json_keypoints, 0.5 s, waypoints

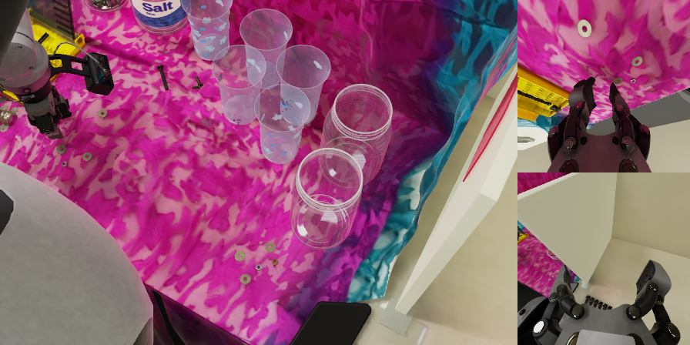R 355 -443 350, 89 37 -27, 38 -92 0, 121. L 340 327 30, 0 0 -100, -67 -74 0, 23. Camera 28 -253 971, 39 22 -89, 50 -87 0
{"right": {"points": [248.4, -487.9, 382.0, 328.2, -378.5, 350.3, 382.2, -508.3, 350.1]}, "left": {"points": [339.3, 326.6, 150.0, 325.3, 310.8, 29.9, 354.2, 342.5, 30.0]}}

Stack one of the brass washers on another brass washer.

{"left": {"points": [317.8, 305.1, 136.2, 304.0, 289.3, 16.3, 331.9, 320.1, 16.2]}}
